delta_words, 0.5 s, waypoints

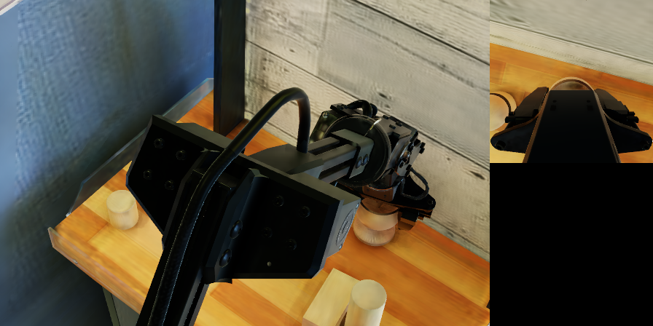R 130 630 458, 14 94 31, 91 0 -41, 48. Camera 671, 0 78 63, 100 0 0

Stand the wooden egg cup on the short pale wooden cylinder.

R left 17 up 50 near 8 ccw 5 close 12
